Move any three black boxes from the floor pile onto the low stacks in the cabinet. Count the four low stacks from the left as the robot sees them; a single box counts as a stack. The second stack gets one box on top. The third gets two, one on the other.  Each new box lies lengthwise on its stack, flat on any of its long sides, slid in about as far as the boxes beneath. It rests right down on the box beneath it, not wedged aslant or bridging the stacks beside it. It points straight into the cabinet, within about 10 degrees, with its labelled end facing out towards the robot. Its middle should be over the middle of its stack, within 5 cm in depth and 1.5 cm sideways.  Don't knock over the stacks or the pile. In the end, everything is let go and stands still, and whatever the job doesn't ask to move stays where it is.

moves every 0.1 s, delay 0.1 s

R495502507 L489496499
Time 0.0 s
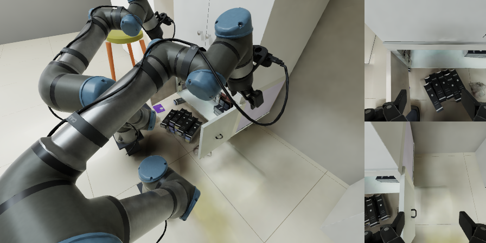C545 R557595365541587527555500417088 L478597479538588529559501419087

R490504515500499499500 L477493498
R482509528 L457486497
R477511535501498499500 L446482496
R471513543502498499500 L435478496
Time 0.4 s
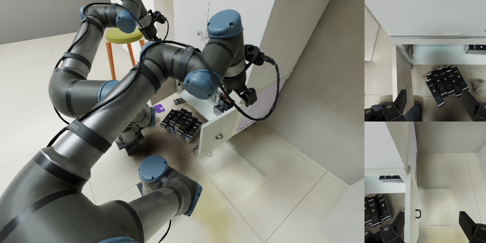C545 R553597372542587528556500417088 L468594478537588528559501419087

R469513546502497498500 L432477495501501499500
R468514549501497498500 L430476495
R468515549501497498500 L430476495
R468516549501498498500 L430477495
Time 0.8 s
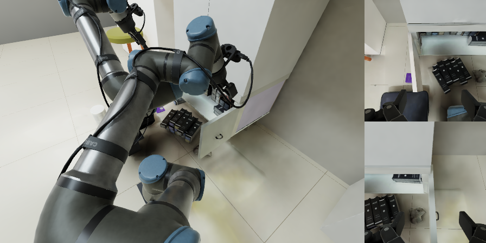C545 R541601389542585531559500419088 L443586476538588529558501419087

R468517548502498498500 L429478495
R469519547502497498500 L429478495500501499500
R469522547502496498500 L429477495
R470527545502496497500 L429478495
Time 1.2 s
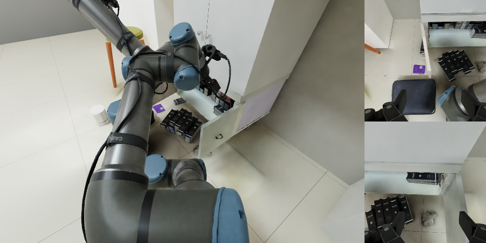C545 R530608406543583535562500421088 L417577474539588529558501418087

R470530543502495497500 L429478495
R472535540502495497500 L429478494
R473537538503494497500 L430477494500500499500
R474542535503494497500 L432475489
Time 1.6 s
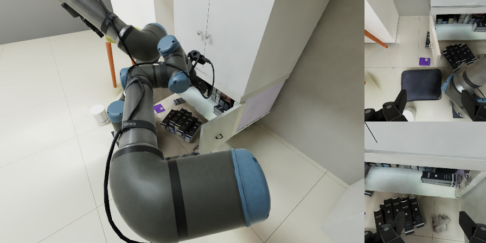C545 R519619422544580540566500425088 L391569472539588528557501418087

R475543533503493497500 L434472484500501498500
R477547530503493497500 L447467468
R479548528504493497500 L459463457
R480551525504493496500 L485463445
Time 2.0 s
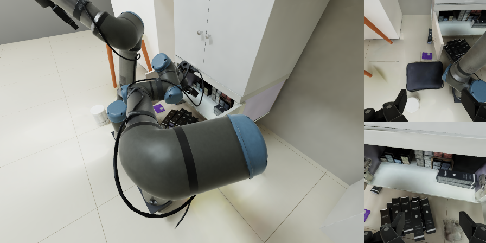C545 R510635434544577547573501431088 L369558464541587528557500418087

R480551525503492496500 L502464440
R482547522503493496500 L520470441
R484542520503493497500 L524474446
R488532515502495498500 L523482459
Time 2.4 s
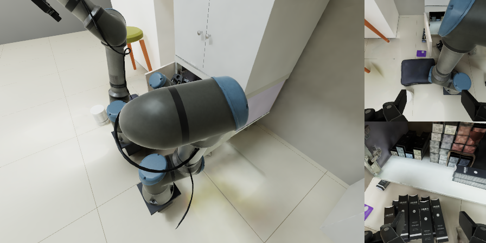C545 R503653443542573554579500438088 L370546443541587528557500418087

R490525512501496499500 L518486470
R495512506 L509493485
R497506502 L504497494
hold
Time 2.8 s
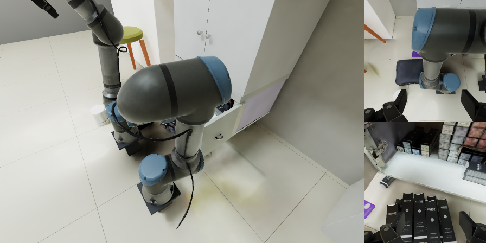C545 R500661447541571557581500442088 L376541433541587528557500418087

hold
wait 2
R499511496501500499477
R498522492501499499477
R495541486501499499478
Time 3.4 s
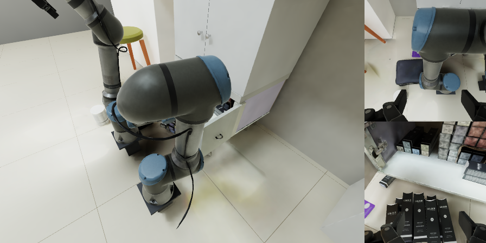C545 R500663446541571558581500442079 L376541433541587528557500418087

R494552483501498499494
R492564479
R492565478502498499500
R492564478501498499500
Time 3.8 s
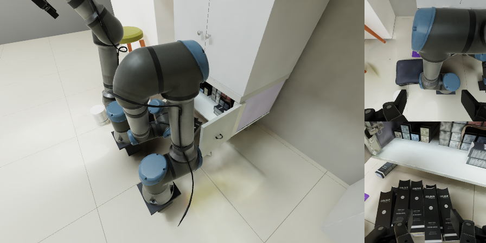C545 R497683440541569560583500444065 L376541433541587528557500418087

R493561479501497499500
R494547484
R496535488
R498516495
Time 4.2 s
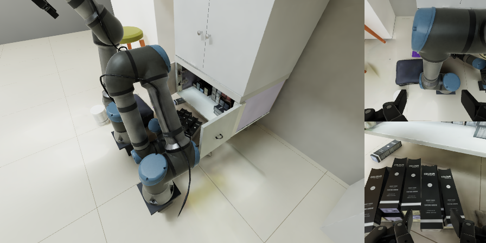C545 R495703433540568562584500446065 L376541433541587528557500418087

R500507498
R500500500
hold
R500512500
R501524501
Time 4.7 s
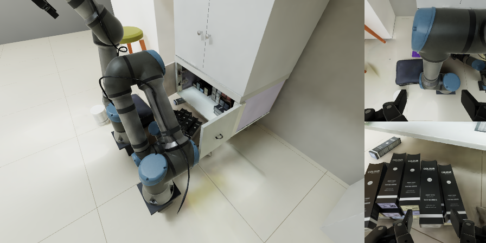C545 R495706432540568561584500446065 L376541433541587528557500418087

R501532502501500499500
R501531502
R501519501
R500509501
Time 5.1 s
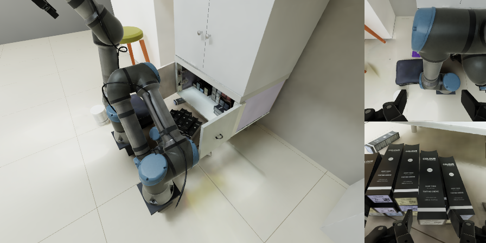C545 R495716432540567562584499446065 L376541433541587528557500418087

hold
hold
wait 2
R500500500500500500460
R500500500500500500460
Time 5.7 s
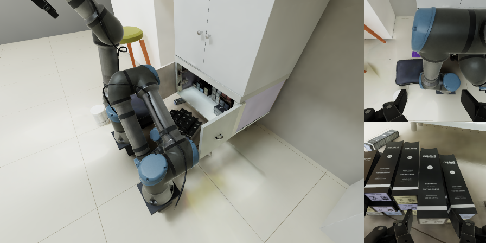C545 R495717432540567562584500446064 L376541433541587528557500418087

R500499500500500500460
R500499500500500500460
R500486500500500500460
R500472500500500500460
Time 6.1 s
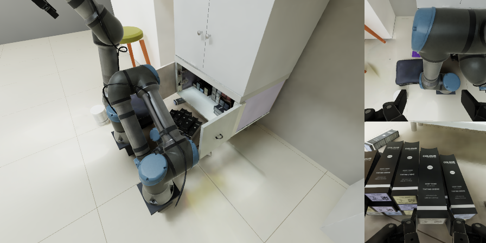C545 R495717432540567562584499446046 L376541433541587528557500418087

R499453501500500501460
R499444501
R499437509501502500490
R500437517
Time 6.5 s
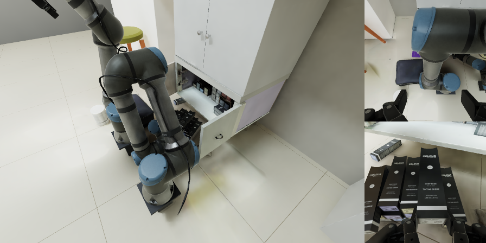C545 R495701433540568562584500446046 L376541433541587528557500418087

R507456540501503500490
R515477555
R520495566500503500490
R520496565
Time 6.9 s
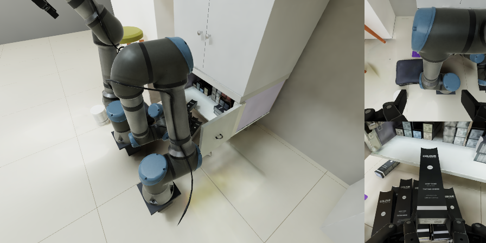C545 R498686448542567561582500443046 L376541433541587528557500418087

R520497566500503500490
R520497566
R517498566500505500490
R514498565500506500490
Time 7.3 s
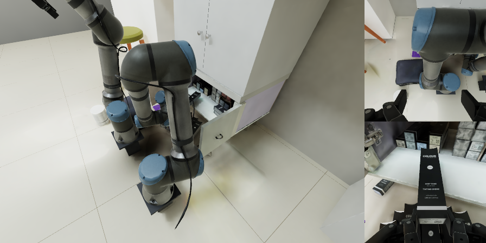C545 R505685472544567559580500440046 L376541433541587528557500418087

R501497562500515500490
R490497559500521500490
R482497545500523500490
R483498532500519500490
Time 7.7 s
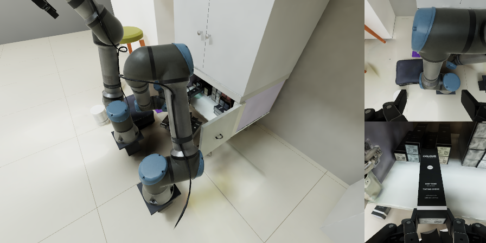C545 R504684495555567550567500426046 L376541433541587528557500418087

R490499514500510500490
R495499507500504500490
hold
hold
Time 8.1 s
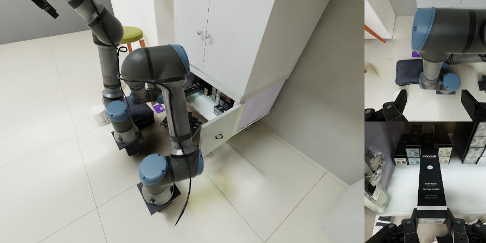C545 R501684501561567542557500418046 L376541433541587528557500418087

hold
hold
R504500503
R508500505501500499490
R515500510
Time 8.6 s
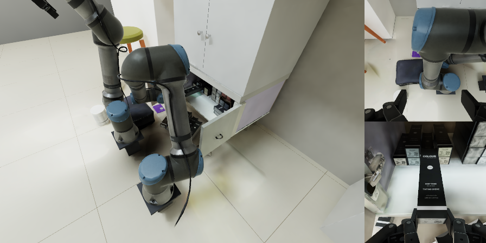C545 R502684501561567542557500418046 L376541433541587528557500418087

R519500513
R528500520
R533501524
R539501527
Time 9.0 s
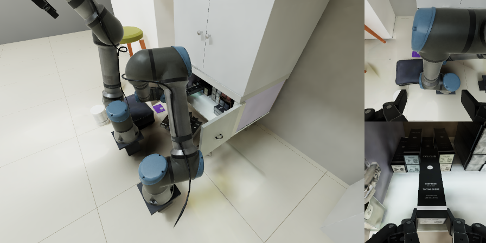C545 R510684507561567542557500418046 L376541433541587528557500418087

R539502526
R539502526501500499490
R538502527
R537502526
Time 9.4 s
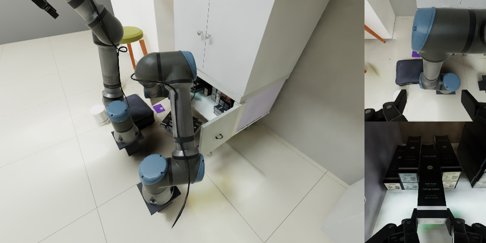C545 R524685516562566543557500418046 L376541433541587528557500418087

R536502525
R528503519
R520504514499500501490
R509503506
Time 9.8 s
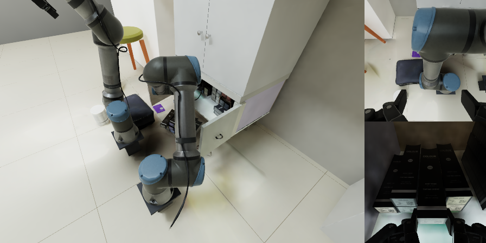C545 R536685525562566543557500418046 L376541433541587528557500418087

R503502502
hold
hold
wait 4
R500499500500500500519
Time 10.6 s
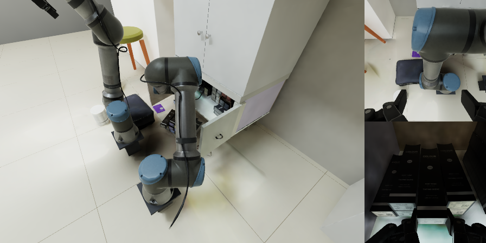C545 R537686526561567543557500418046 L376541433541587528557500418087

R500499500500500500519
R500499500500500500519
R500499500500500500513
R491499494
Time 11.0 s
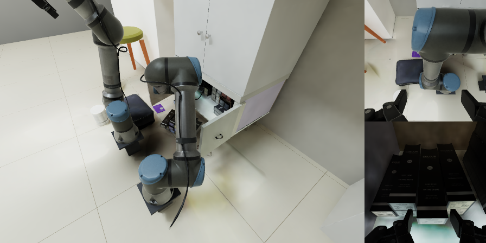C545 R537686526561567543557500418064 L376541433541587528557500418087

R482498487
R467496474
R460495466
R455495455501496500500
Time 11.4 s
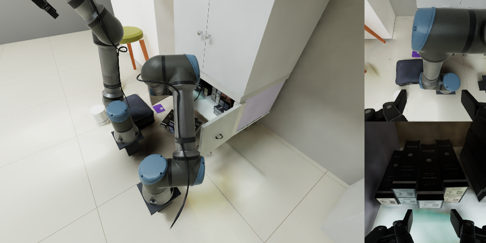C545 R529685519561567542557500418065 L376541433541587528557500418087

R456496450501492499500
R462498442501485499500
R467500439501480499500
R469505438501478499500
